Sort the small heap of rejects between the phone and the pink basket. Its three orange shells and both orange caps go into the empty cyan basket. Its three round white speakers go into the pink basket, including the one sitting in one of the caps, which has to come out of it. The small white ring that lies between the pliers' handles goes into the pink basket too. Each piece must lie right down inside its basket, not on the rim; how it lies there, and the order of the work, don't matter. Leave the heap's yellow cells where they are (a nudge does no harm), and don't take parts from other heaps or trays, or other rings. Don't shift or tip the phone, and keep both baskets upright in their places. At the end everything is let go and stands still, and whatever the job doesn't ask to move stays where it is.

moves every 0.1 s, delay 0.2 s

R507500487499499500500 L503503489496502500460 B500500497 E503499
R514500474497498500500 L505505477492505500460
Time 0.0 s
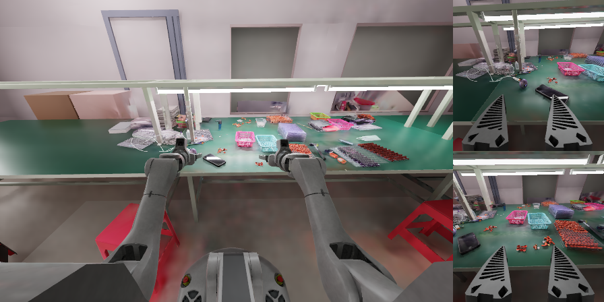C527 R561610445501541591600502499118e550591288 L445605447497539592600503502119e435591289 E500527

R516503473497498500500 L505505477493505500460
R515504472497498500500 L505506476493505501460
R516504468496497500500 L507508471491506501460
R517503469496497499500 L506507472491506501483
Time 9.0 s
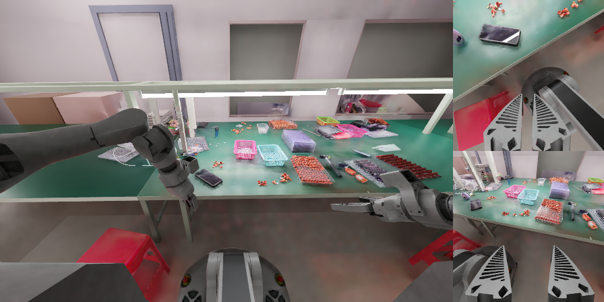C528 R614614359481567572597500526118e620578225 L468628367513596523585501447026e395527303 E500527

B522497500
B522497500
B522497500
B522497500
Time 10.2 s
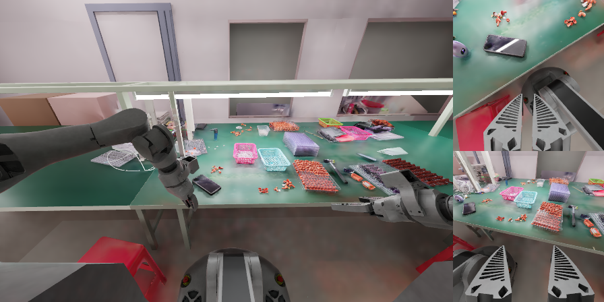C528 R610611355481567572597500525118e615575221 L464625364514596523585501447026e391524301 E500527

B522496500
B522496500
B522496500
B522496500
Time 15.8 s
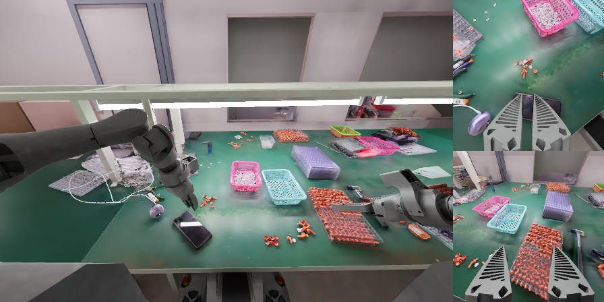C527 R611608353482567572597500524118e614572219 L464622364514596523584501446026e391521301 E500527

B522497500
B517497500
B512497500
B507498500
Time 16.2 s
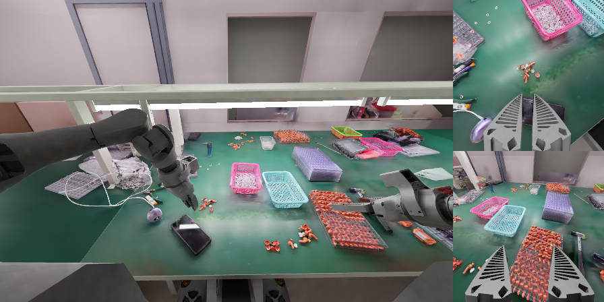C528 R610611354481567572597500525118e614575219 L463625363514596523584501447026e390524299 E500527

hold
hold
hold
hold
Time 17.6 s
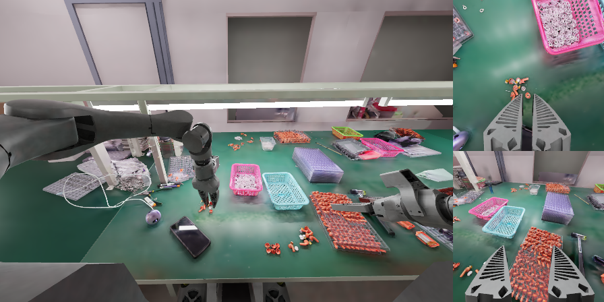C528 R611613354481567572597500525118e615577220 L481635371504599511594500466026e417516321 E500527

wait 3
L501503500
L501505500
L500507500
L499507501e508487502
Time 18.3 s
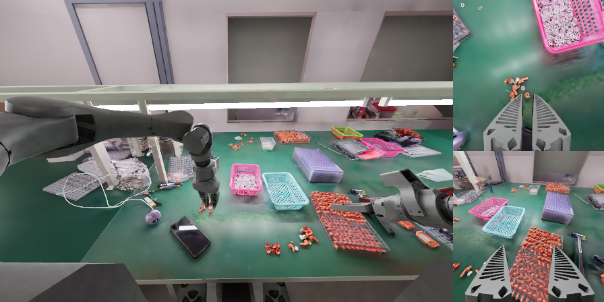C528 R611613354481567572597500525118e615577220 L482635371504599512594500466026e418514321 E500527

L499508501e510483502
L500500507
L500500500500500500500
L500500500500500500500
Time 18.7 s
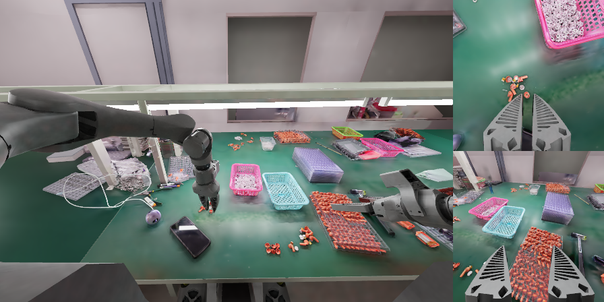C528 R611613354481567572597500525118e615577220 L482638371505599511594499466026e420512322 E500527

hold
hold
L500500500500500500481
L500500500500500500481
L500500500500500500495
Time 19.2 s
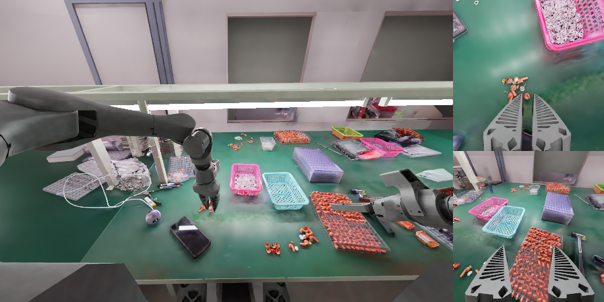C528 R611613354481567572597500525118e615577220 L482638371505599511594499466013e420512322 E500527

L500500500500500500506
L500500499500500500505
hold
hold
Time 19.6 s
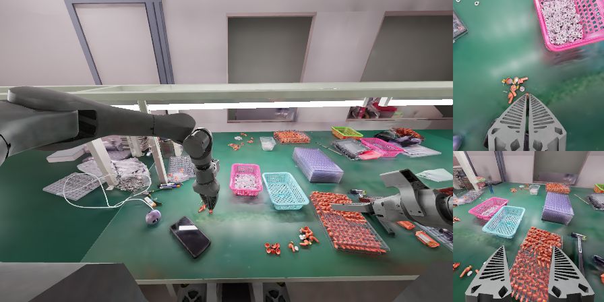C528 R611613354481567572597500525118e615577220 L482638371505599512594499466003e420511322 E500527

L499493500
L499485500
L499481500501500501500e506477498
L499480500e508473497
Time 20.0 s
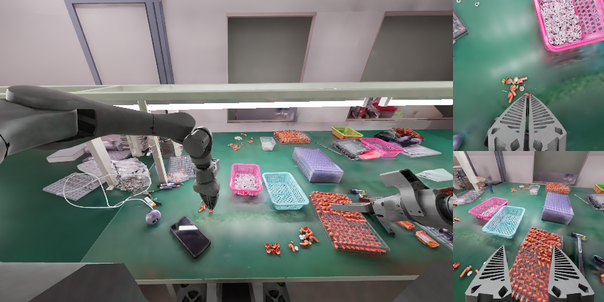C528 R611613354481567572597500525118e615577220 L482636371505599512594499466003e421509321 E500527

L503483505
L503492504
hold
hold
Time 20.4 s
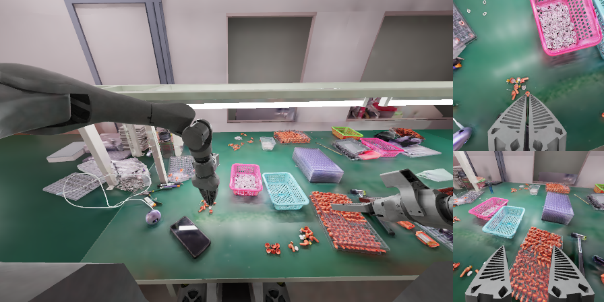C528 R611613354481567572597500525118e615577220 L482631372504599513594501466003e422503321 E500527

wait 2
L500502499500500500521
L500505500500500500521
L500507500500500500512e509494502
L499508500e512492502
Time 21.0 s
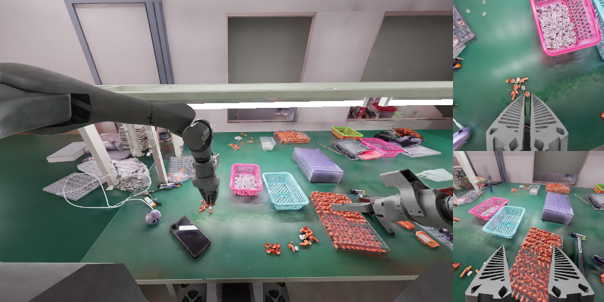C528 R611613354481567572597500525118e615577220 L482632370504599512594500466022e423503321 E500527

L501503505
L500504504
L499507502
L499508501e509498503
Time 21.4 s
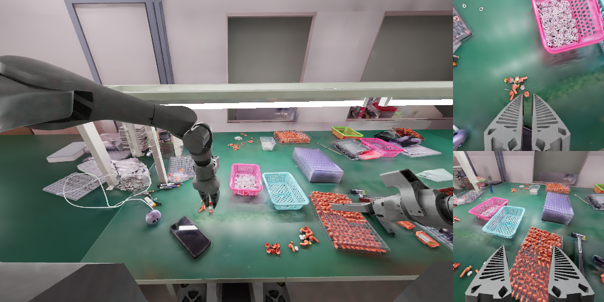C528 R611613354481567572597500525118e615577220 L482634371504599512594500466023e425501321 E500527

L499508501e510497503
L500503505
L499505504
L498507502
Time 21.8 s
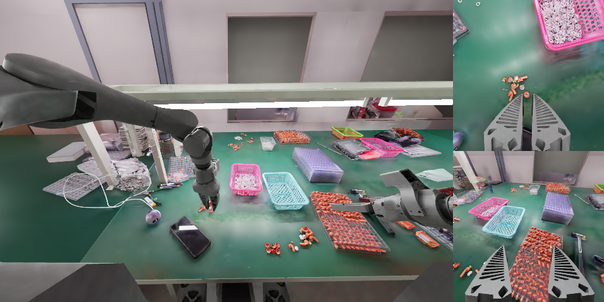C528 R611613354481567572597500525118e615577220 L482637371504599512594500466023e427501322 E500527

L499508501
L499508501
L499508501
L498506501e507500502
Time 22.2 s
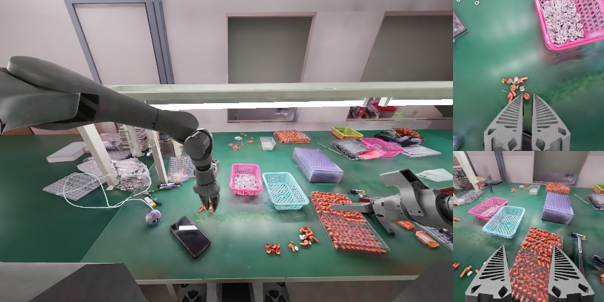C528 R611613354481567572597500525118e615577220 L482639371504599512594500466023e427502322 E500527

L498505502e507499502
L500501504
L500502503
L499503502
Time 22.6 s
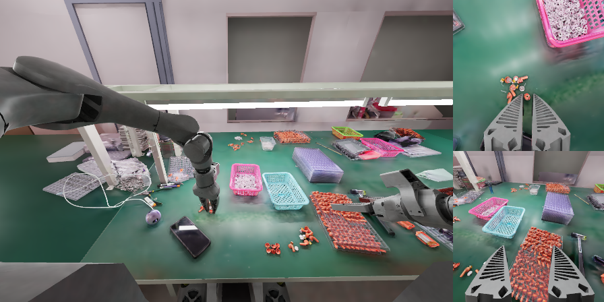C528 R611613354481567572597500525118e615577220 L482641371504599512594500466023e428502323 E500527

L499504501
L499504501
L499504501
L499504501
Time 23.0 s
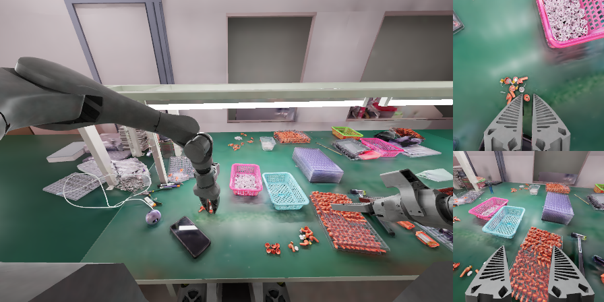C528 R611613354481567572597500525118e615577220 L482642371504599512594500466023e429503323 E500527

L499505501
L498505501
L500500500
hold
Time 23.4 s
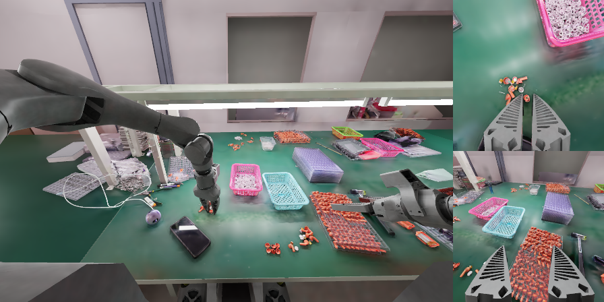C528 R611613354481567572597500525118e615577220 L482643371504599512594500466023e429503323 E500527

L500499500
hold
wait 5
L500500500500500500484
L500500500500500500484
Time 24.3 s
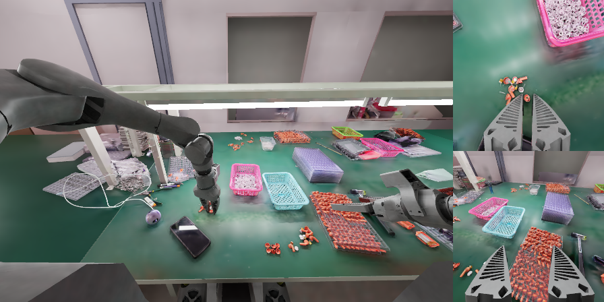C528 R611613354481567572597500525118e615577220 L482643371504599512594500466023e429503323 E500527

L500500500500500500493
L500500500500500500494
L500500500500500500494
L500500500500500500495
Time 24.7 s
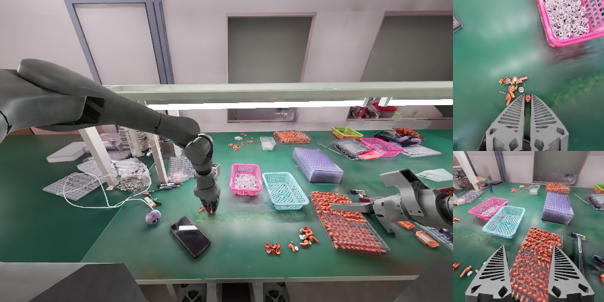C528 R611613354481567572597500525118e615577220 L482643371504599512594500466014e429503323 E500527

L500493500
L500485500
L500480501
L499480500
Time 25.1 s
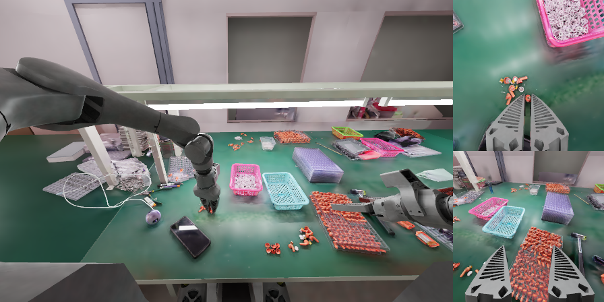C528 R611613354481567572597500525118e615577220 L482641371504599513594500467014e429502323 E500527

L499488500
L500495499
hold
hold
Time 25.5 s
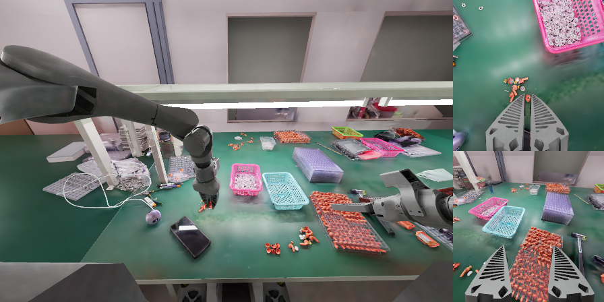C528 R611613354481567572597500525118e615577220 L482636371504599513594500467014e428499321 E500527

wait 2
L507492502502504499490
L514484506505508498490
L529474513510513495490
L541468517513516493490
L554474521514513492490
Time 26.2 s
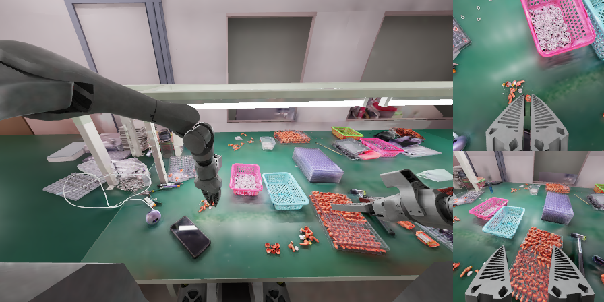C528 R611613354481567572597500525118e615577220 L488630373509598519590501457013e427497320 E500527

L560483524512510492490
L564494524510508493490
L565499525509506494490e525522515
L566501525509506493490e526526515
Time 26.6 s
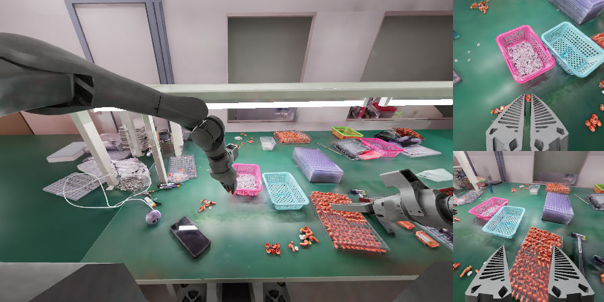C528 R611613354481567572597500525118e615577220 L510621383522592533582501443013e431497321 E500527

L563505523508505493490
L565503522508505493490
L568500524509506492490
L567503524508506492490e536530507
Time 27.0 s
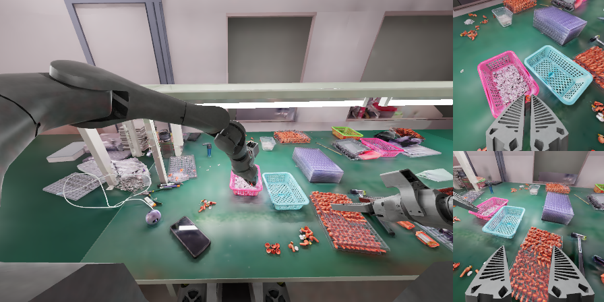C528 R611613354481567572597500525118e615577220 L536620394533584543578501437013e442505326 E500527

L567506524507506493490e539533505
L555527521505504495490
L546543520503503496490
L531543516
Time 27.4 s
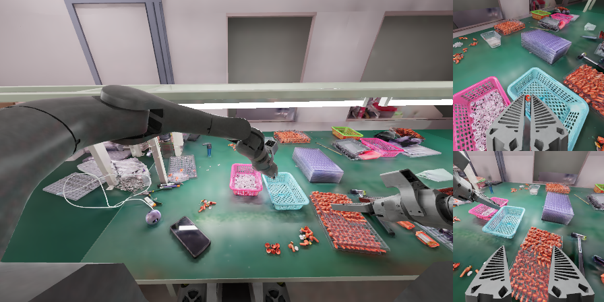C528 R611613354481567572597500525118e615577220 L560622405544575549573501432013e457515327 E500527

L520537510
L510521504500500500517
L505508500500500500517
L502501500500501500515
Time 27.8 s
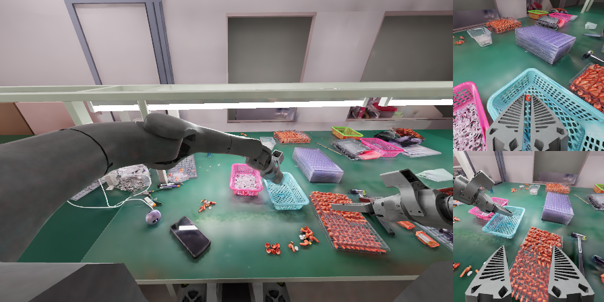C528 R611613354481567572597500525118e615577220 L569636410546574549573500431015e470526325 E500527

hold
hold
hold
hold
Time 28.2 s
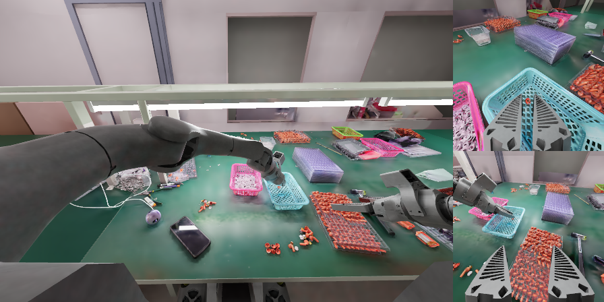C528 R611613354481567572597500525118e615577220 L570636410547574549572500431028e472527325 E500527

hold
hold
hold
hold
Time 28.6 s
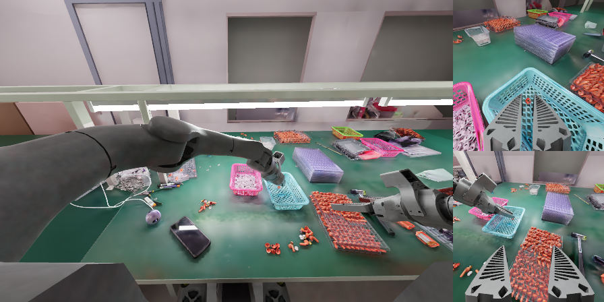C528 R611613354481567572597500525118e615577220 L569636410547574549572500431028e470525325 E500527

L495487495
L490474490
L473460485499500502500
L458455480497501504500
L441468481494502506500
L432484483492503508500e449477499
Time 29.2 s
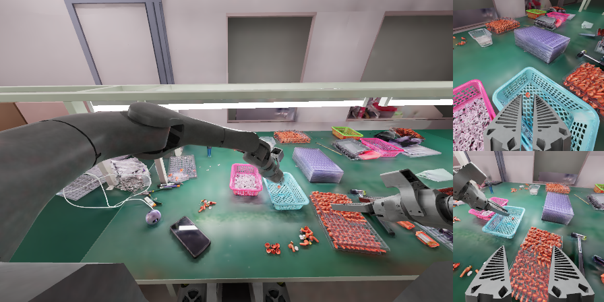C528 R611613354481567572597500525118e615577220 L560625402545577546571501429028e458518327 E500527

L427496482491504510500e455484497
L426501481491504510500
L427500482491504510500
L428499482491504511500
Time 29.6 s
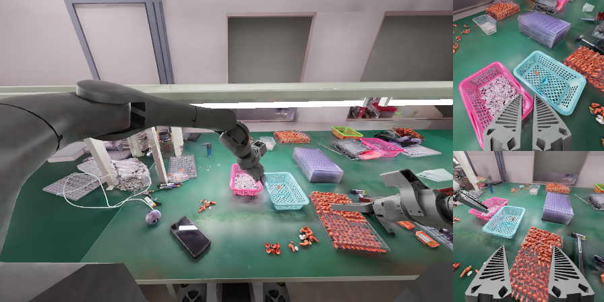C528 R611613354481567572597500525118e615577220 L533622394537587533567500425028e441508326 E500527

L429498482492504511500
L430498482492504511500e476491492
L429499481492504511500e478493492
L429502479491503511500
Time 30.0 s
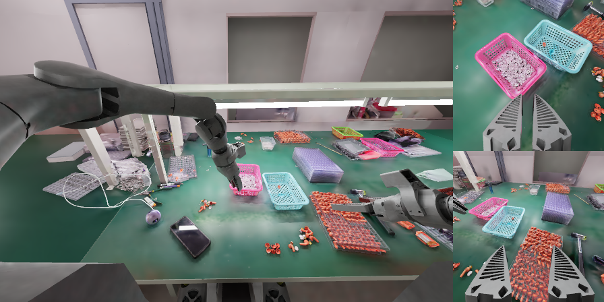C528 R611613354481567572597500525118e615577220 L504623386524595520561501421028e432501323 E500527

L433512480493503509500
L438520483495502507500
L455526485497501504500
L472526490
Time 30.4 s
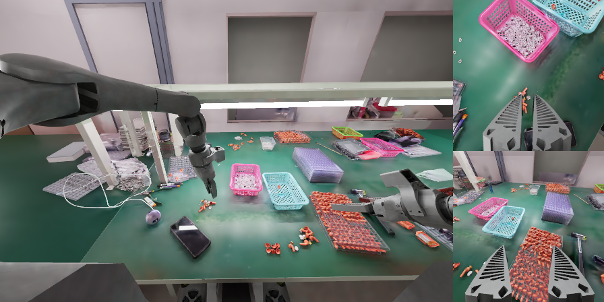C528 R611613354481567572597500525118e615577220 L477629378511599509558501418028e424501321 E500527

L490516495e494503498
L499505498e500498500
L506496503
L506497501
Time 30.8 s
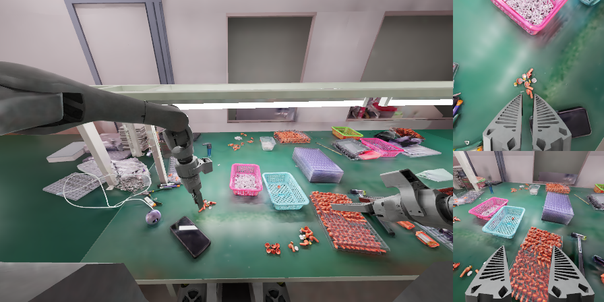C528 R611613354481567572597500525118e615577220 L468636375509599508558501418028e420503319 E500527

L505498500
L505498500
L503499500
hold
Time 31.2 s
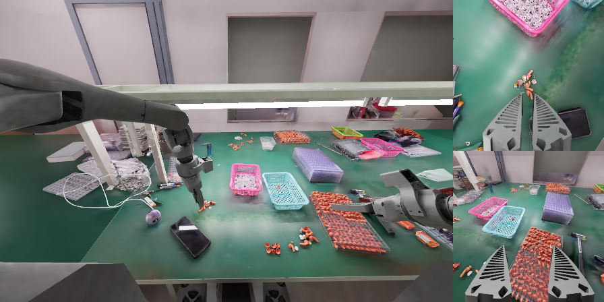C528 R611613354481567572597500525118e615577220 L469635375510599508557501418028e420502319 E500527

hold
hold
L500507499
L499515498
L499517497
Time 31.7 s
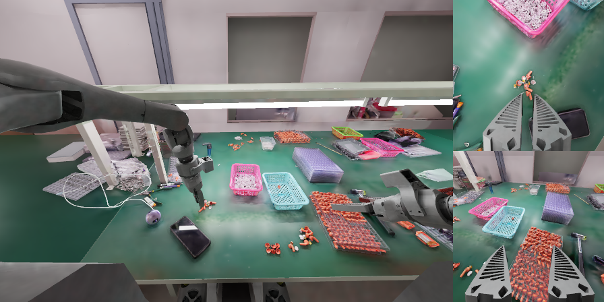C528 R611613354481567572597500525118e615577220 L470636376510599509557501418028e420503319 E500527

L498514498
L497511500
L497511501
L497508501500500501472e506500503
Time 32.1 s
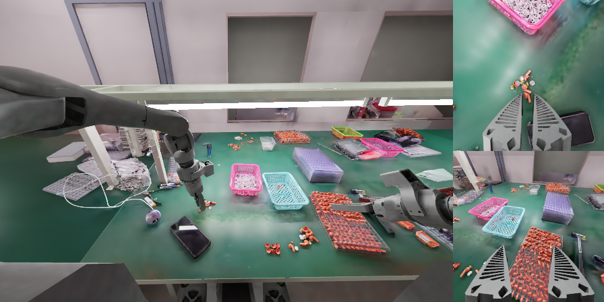C528 R611613354481567572597500525118e615577220 L470641374511599508557500418028e420505320 E500527

L497504501500500501472e505498502
L500499502500500500489
L500500501500500500489
L500500501500500500489
